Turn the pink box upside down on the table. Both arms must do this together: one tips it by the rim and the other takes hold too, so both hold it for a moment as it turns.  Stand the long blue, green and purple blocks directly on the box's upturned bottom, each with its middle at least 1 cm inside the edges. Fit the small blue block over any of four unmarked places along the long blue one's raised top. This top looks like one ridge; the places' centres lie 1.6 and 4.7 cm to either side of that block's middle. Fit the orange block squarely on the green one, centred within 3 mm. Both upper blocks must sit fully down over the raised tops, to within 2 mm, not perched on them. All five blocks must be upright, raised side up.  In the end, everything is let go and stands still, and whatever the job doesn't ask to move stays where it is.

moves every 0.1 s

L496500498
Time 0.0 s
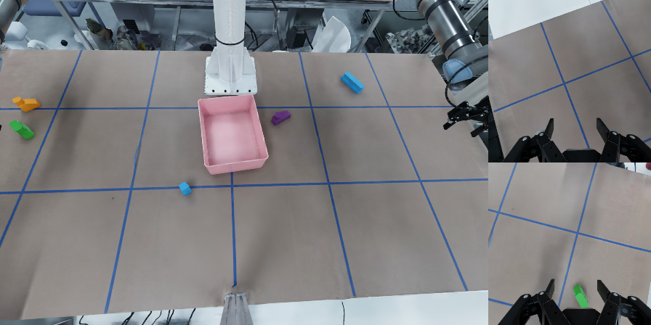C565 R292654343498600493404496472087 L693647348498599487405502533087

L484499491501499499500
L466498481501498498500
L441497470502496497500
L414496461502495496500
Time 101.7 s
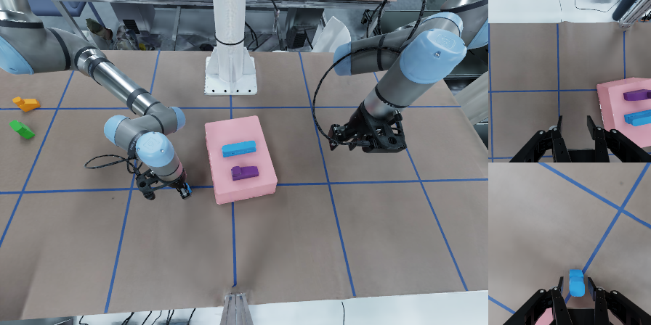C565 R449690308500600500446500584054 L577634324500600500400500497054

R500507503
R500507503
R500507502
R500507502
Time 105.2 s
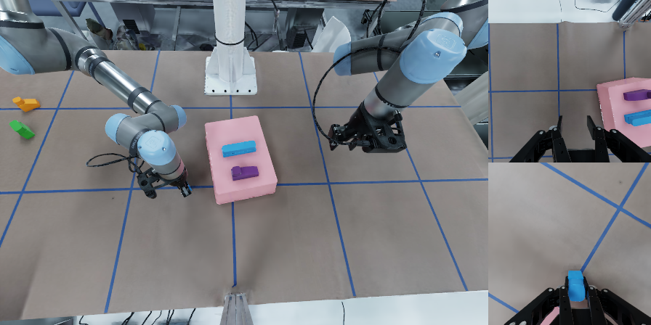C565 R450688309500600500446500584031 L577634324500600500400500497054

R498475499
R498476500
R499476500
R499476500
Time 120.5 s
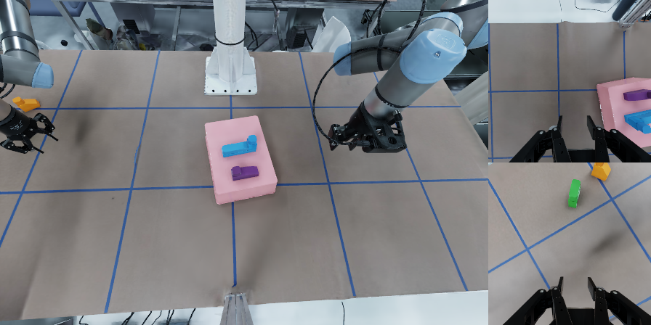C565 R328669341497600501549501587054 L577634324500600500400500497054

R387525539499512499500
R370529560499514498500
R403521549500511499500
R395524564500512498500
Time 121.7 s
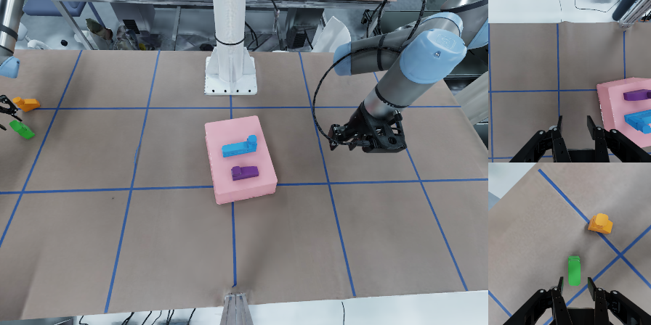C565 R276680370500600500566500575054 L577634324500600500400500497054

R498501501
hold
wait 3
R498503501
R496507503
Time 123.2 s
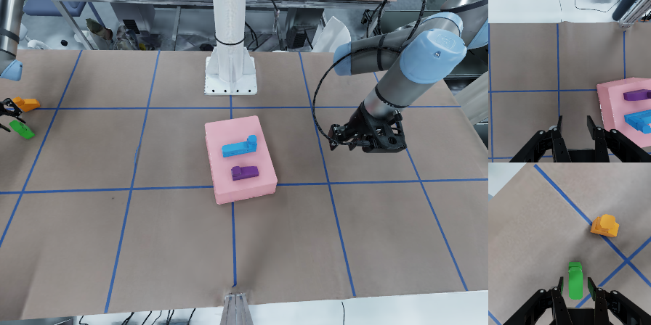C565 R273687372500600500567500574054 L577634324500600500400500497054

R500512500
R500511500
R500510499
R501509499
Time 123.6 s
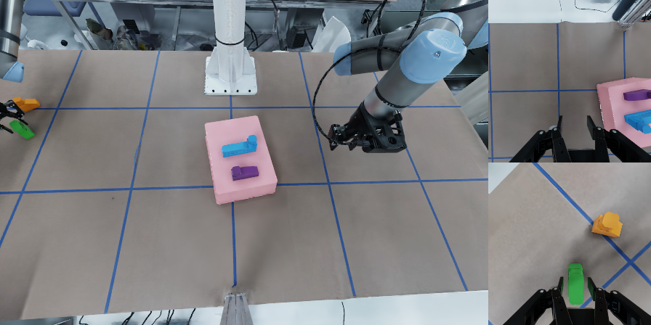C565 R273689372500600500567500574054 L577634324500600500400500497054

R501508499
R501507499
R501507499
R501506499
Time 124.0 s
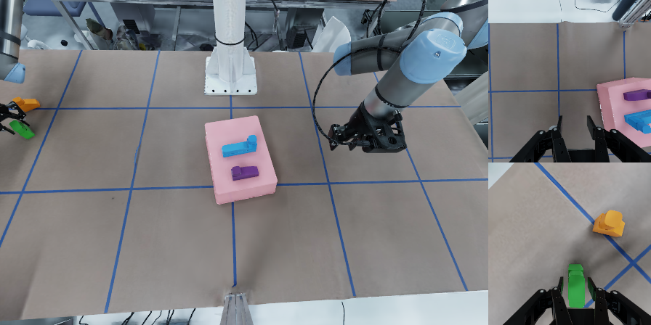C565 R273691372500600500567500574054 L577634324500600500400500497054

R501505499
R501505499
R501505500
R501505500
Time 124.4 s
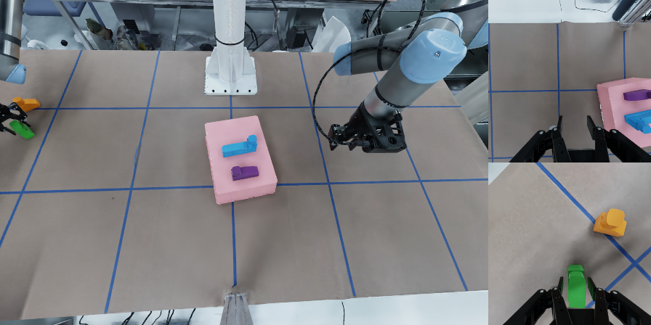C565 R273692372500600500567500574054 L577634324500600500400500497054

R501504500
R501504499
R501504499
R501504499
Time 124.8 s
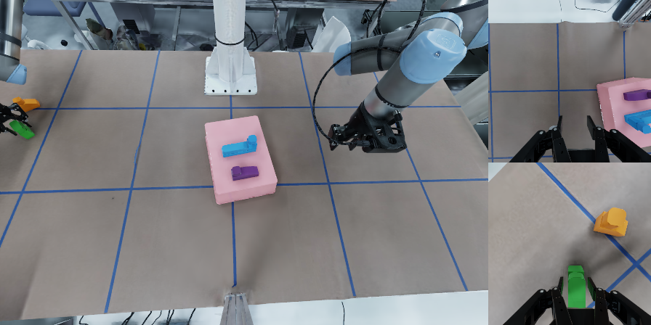C565 R273693372500600500567500574054 L577634324500600500400500497054

R501504499
R501504499
R501505499
R501504499
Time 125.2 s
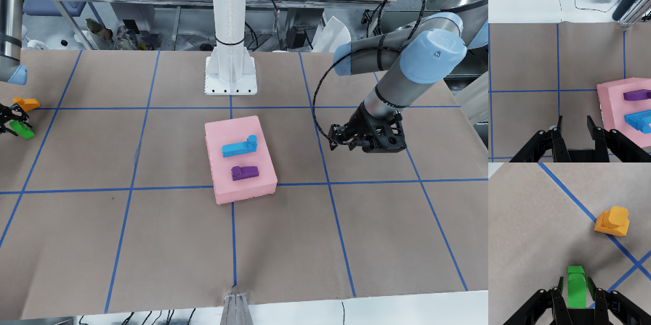C565 R273694372500600500567500574054 L577634324500600500400500497054

R501503499
R501502499
hold
hold
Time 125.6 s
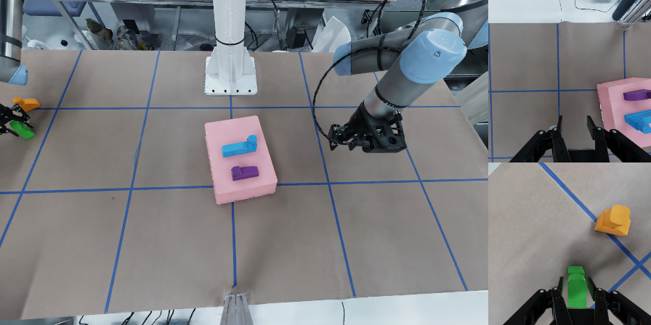C565 R273695372500600500567500575054 L577634324500600500400500497054

hold
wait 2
R500499500500499500460
R500499500500499500460
R500499500500500500460
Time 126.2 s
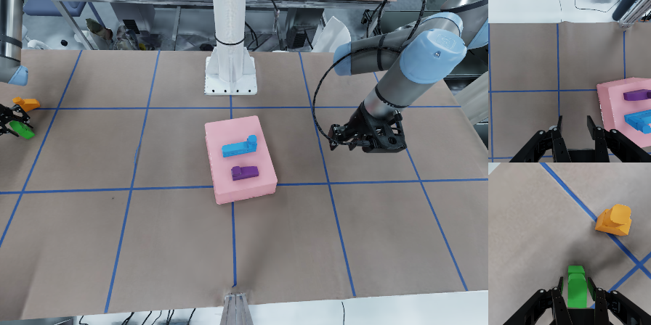C565 R274695372500600500566500575050 L577634324500600500400500497054

hold
R500499500500500500460
R499500500500500500468
R499500500500500500469
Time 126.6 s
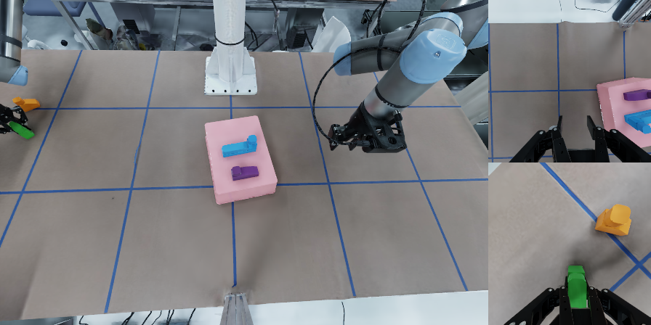C565 R274695372500600500566500575032 L577634324500600500400500497054

R499500501500500500469
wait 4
R501494500
R502488500
R503484500
R506481499
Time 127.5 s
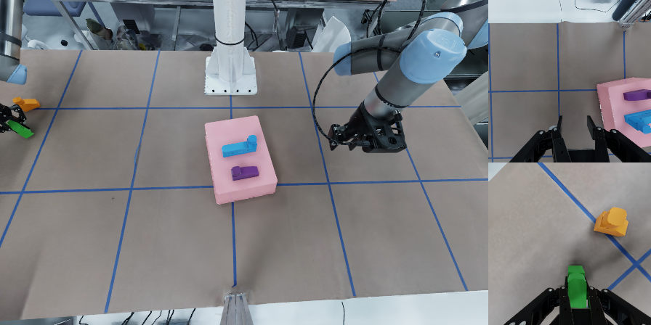C565 R274693372500600500566500575032 L577634324500600500400500497054

R508480499
R509481499
R508486499
R506490499
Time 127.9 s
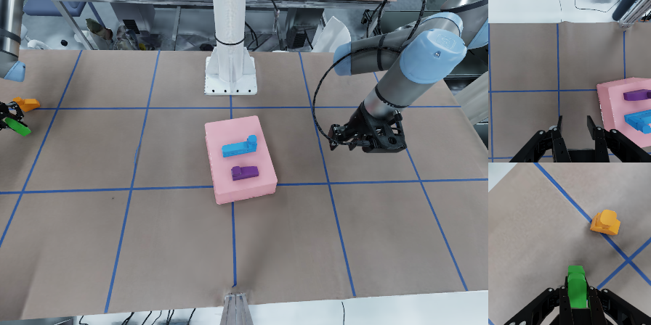C565 R275689372500600500566500575032 L577634324500600500400500497054

R504494499
R502497499
R501498499
hold
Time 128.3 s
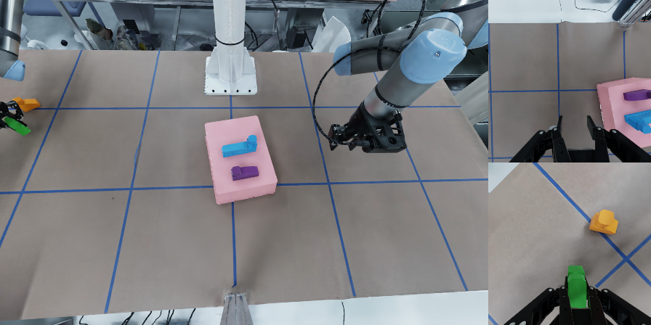C565 R276688372500600500566500575032 L577634324500600500400500497054

hold
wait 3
R507500493500499500490
R527498476501496500490
R559496450501491501490
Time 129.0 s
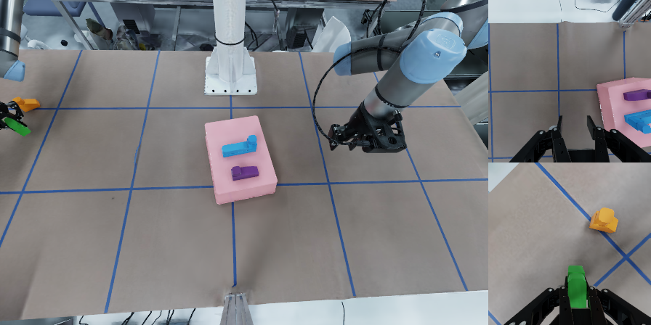C565 R278687370500600500565500576032 L577634324500600500400500497054

R601493425502486502490
R590494434502487502490
R627492425502483502490
R600494446501487502490
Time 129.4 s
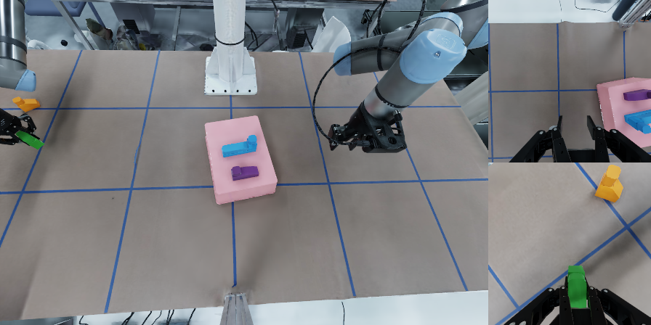C565 R300685353498600501556500583032 L577634324500600500400500497054

R642491441502483502490
R613492458501487501490
R659487458502482501490
R626489472501486500490
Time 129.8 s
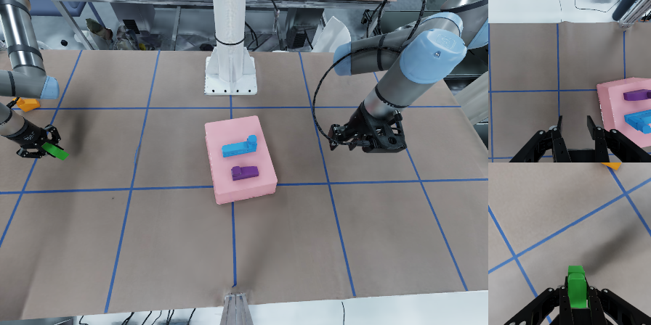C565 R331683340497600502546500589032 L577634324500600500400500497054

R670483480502481500490
R633486489501485499490
R600489495501489500490
R633482507501486499490
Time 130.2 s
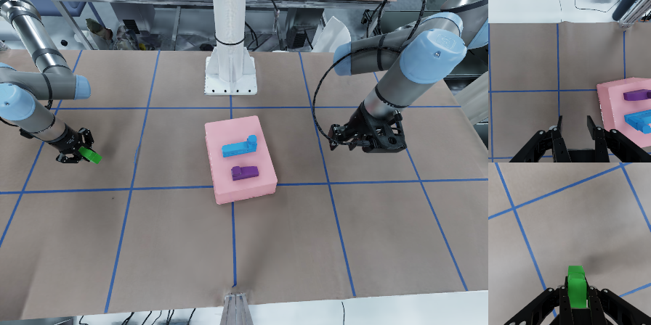C565 R363680336497600503534498594032 L577634324500600500400500497054

R604485508501489499490
R649474523501484498490
R618479522501487498490
R645469539502484497490
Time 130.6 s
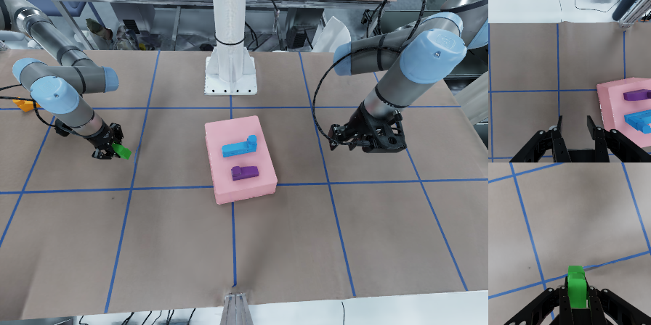C565 R394675339497600503523497597032 L577634324500600500400500497054

R610475533501488497490
R625467547502486497490
R593474538501489497490
R600469548501488497490
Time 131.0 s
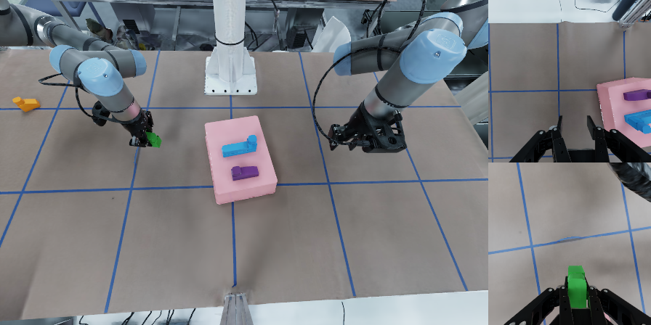C565 R421668348499600504512496599032 L577634324500600500400500497054

R593468550501489497490
R578471545501490497490
R556478534501493498490
R534486522501496498490
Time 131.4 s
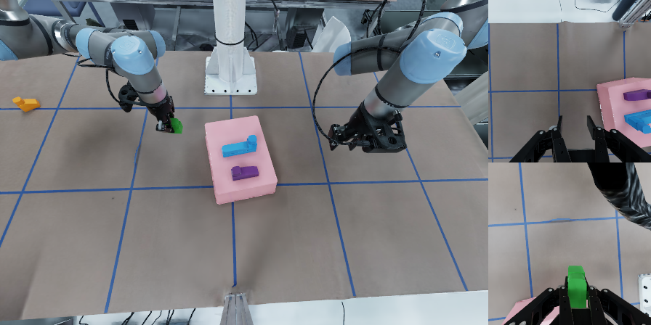C565 R440661358501600505504495600032 L577634324500600500400500497054

R519493512
R510497506
R505499503
R503500502
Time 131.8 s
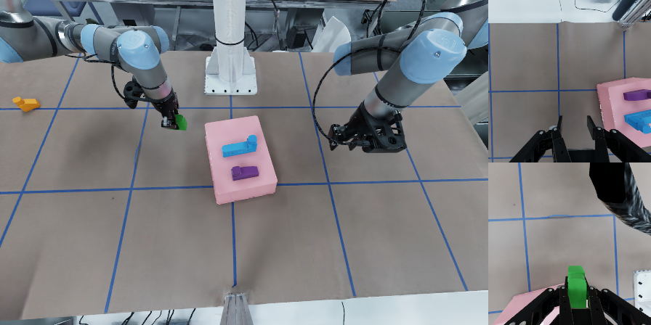C565 R443660360502600506503494600032 L577634324500600500400500497054

R502500502
hold
hold
hold
